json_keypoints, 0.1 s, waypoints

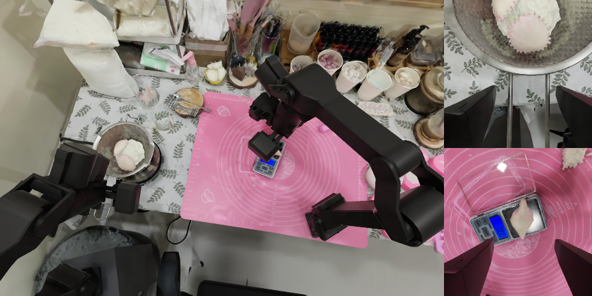R 231 -244 107, -1 0 -100, 53 -85 0, 57. L 202 179 131, 34 -15 -93, -41 -91 0, 56. Camera 29 -50 742, 31 -7 -95, -24 -97 -1
{"right": {"points": [231.9, -243.8, 226.9, 210.5, -211.3, 107.0, 251.5, -276.5, 106.8]}, "left": {"points": [161.5, 197.1, 242.3, 186.3, 144.6, 130.7, 217.8, 213.7, 131.0]}}

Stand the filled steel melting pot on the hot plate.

{"right": {"points": [231.2, -244.6, 226.8, 210.2, -211.3, 107.0, 251.6, -276.6, 106.6]}, "left": {"points": [155.2, 198.8, 267.4, 180.5, 146.4, 155.7, 212.2, 216.4, 156.4]}}
